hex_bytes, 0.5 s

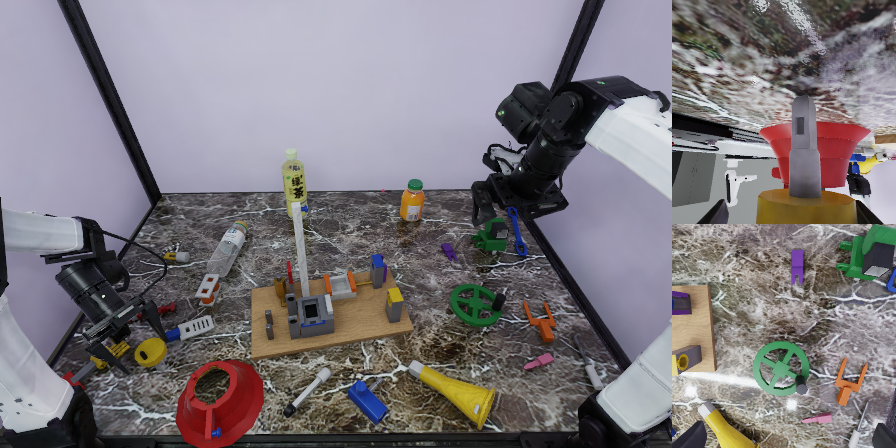R 295 401 480, -4 96 27, 99 1 14, 96. L -352 578 322, 59 68 -44, 57 4 82, 73. Camera 653, -1 65 76, 100 1 0

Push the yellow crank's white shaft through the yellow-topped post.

8008008008008008000008027FF81A8127F97FF3F7
